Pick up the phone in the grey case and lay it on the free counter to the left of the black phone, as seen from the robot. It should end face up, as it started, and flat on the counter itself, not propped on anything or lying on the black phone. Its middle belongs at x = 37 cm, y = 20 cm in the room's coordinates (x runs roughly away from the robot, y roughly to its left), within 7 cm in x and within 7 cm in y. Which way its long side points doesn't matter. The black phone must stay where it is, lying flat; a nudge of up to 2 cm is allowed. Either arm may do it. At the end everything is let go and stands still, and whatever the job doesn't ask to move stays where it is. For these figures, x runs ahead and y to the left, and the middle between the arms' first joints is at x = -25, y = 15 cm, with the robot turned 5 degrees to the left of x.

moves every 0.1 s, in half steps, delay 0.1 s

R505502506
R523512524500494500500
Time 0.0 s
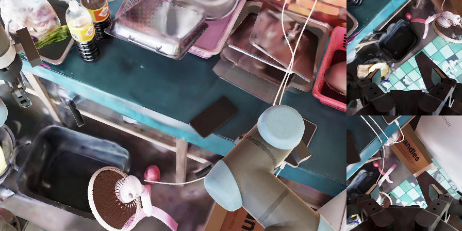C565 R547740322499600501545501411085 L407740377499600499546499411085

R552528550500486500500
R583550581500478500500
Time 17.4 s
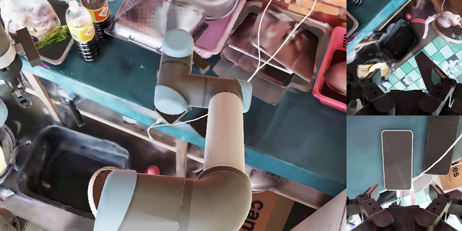C565 R505788396500600500569500428085 L407740377499600499546499411085

R501504502
hold
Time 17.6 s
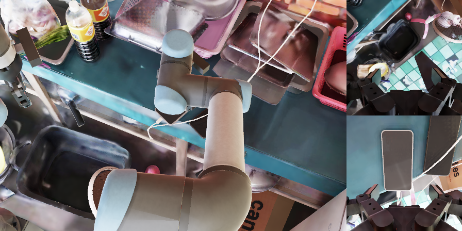C565 R505789396500600500569500428085 L407740377499600499546499411085

hold
hold
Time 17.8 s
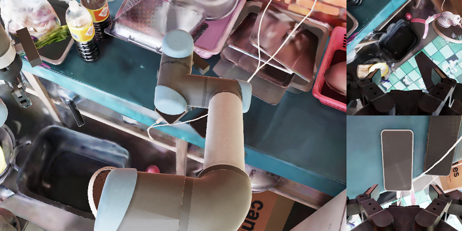C565 R505789396500600500569500428085 L407740377499600499546499411085

hold
hold
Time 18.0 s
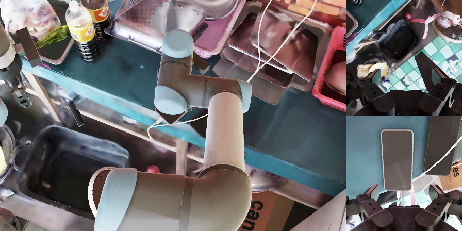C565 R505789396500600500569500428085 L407740377499600499546499411085

hold
hold
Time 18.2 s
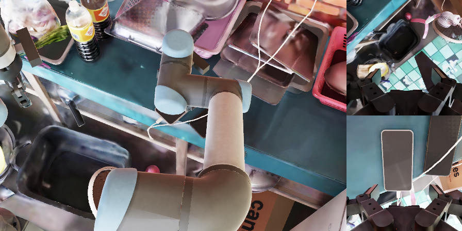C565 R505789396500600500569500428085 L407740377499600499546499411085

hold
hold
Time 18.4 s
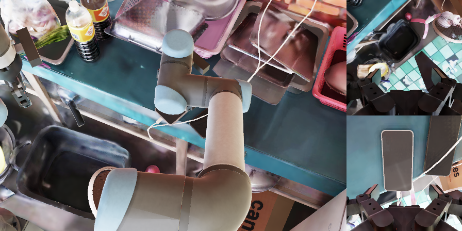C565 R505789396500600500569500428085 L407740377499600499546499411085

hold
hold
